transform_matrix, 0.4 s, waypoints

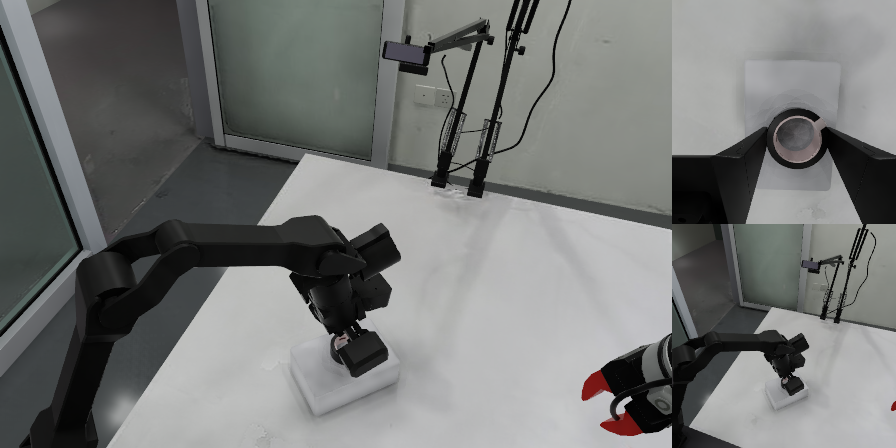R 331 -292 87, 17 -15 -97, -67 -74 0, 50. Camera -195 -447 809, 72 25 -65, 35 -94 3
matrix: 0.723 -0.669 0.170 0.331 -0.652 -0.743 -0.150 -0.292 0.227 -0.002 -0.974 0.087; gripper: 0.050

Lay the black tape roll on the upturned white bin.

matrix: 0.724 -0.667 0.176 0.332 -0.649 -0.745 -0.155 -0.293 0.234 -0.002 -0.972 0.080; gripper: 0.030
